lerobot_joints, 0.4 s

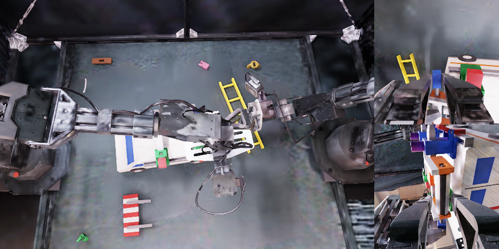R joints -24 1 62 -37 -58 106, 39 -71 140, -13 97 -19, 2 -19 -98, 22. L joints -3 29 -23 1 73 79, -23 -72 144, 2 -20 -98, -11 97 -20, 12. Camera -188 29 822, 34 -2 -94, -3 -100 1
{"right_j1.pos": -24.1, "right_j2.pos": 0.9, "right_j3.pos": 62.2, "right_j4.pos": -37.1, "right_j5.pos": -57.8, "right_j6.pos": 106.1, "right_grip.pos": 33, "left_j1.pos": -3.0, "left_j2.pos": 29.1, "left_j3.pos": -23.3, "left_j4.pos": 1.3, "left_j5.pos": 72.6, "left_j6.pos": 79.1, "left_grip.pos": 18}

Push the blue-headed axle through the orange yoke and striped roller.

{"right_j1.pos": -24.2, "right_j2.pos": 0.9, "right_j3.pos": 62.4, "right_j4.pos": -36.6, "right_j5.pos": -57.5, "right_j6.pos": 106.0, "right_grip.pos": 32, "left_j1.pos": -3.2, "left_j2.pos": 29.0, "left_j3.pos": -23.3, "left_j4.pos": 1.3, "left_j5.pos": 72.6, "left_j6.pos": 79.4, "left_grip.pos": 0}
